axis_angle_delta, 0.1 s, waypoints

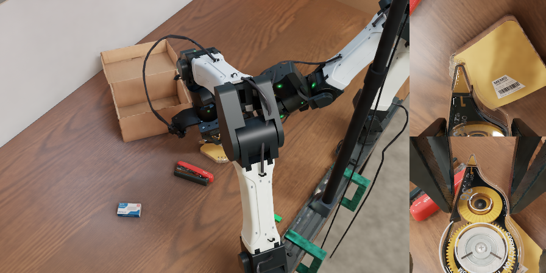R 255 -10 85, 52 68 -52, 79 -61 -1, 75. L 287 25 89, -15 -15 -98, 77 -64 -2, 39. Camera -117 601 956, 38 -50 -78, -80 -61 0

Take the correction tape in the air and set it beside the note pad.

right position: 0.6 0.5 0.4; rotation: 0.35 -0.64 -0.68 1.6; gripper: 7.4
left position: 0.2 0.1 0.0; rotation: -0.18 0.52 -0.83 0.3; gripper: 0.0
